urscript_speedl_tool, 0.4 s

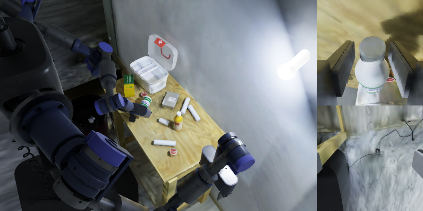R 203 990 458, 0 100 0, 47 0 -88, 90. L -92 1061 877, 20 85 49, -94 2 35, 33. Camera 1110, 0 75 66, 100 0 0

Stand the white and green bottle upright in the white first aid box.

speedl(in_tool([0.000, 0.000, 0.000, 0.00, 0.00, 0.00]), a=5) # right
rq_move(0) # right
speedl(in_tool([-0.175, 0.003, -0.128, 0.11, 0.72, -0.71]), a=5) # left
rq_move(191) # left
